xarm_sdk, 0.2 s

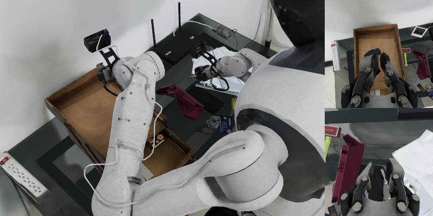R 488 -267 64, 73 15 -67, 7 -99 -14, 28. L 539 142 363, 79 -13 -60, -17 -99 -1, 0. Camera -110 595 1137, 42 -47 -78, -74 -67 0
right.set_servo_cartesian([487.9, -266.8, 64.3, -168.4, -46.7, -4.2])
right.set_gripper_position(196)
left.set_servo_cartesian([538.6, 141.7, 362.8, -178.9, -53.1, -10.6])
left.set_gripper_position(0)

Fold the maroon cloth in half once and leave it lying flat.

right.set_servo_cartesian([488.7, -268.8, 63.2, -168.6, -46.6, -4.1])
right.set_gripper_position(155)
left.set_servo_cartesian([538.5, 141.7, 362.6, -179.0, -53.1, -10.5])
